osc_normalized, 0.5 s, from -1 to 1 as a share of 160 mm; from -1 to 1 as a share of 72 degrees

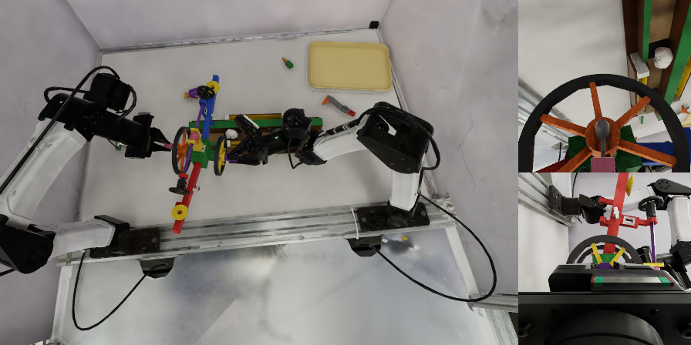R 171 57 185, -26 96 -1, 0 1 100, 21. L 205 221 222, 6 -52 -85, 95 -24 21, 12. Camera -145 5 885, 36 -2 -93, -9 -100 -2

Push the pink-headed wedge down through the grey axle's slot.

[0.000, 0.002, -0.010, -0.003, 0.002, 0.002, 1.00, 0.036, -0.015, -0.021, 0.025, 0.115, -0.004, 1.00]
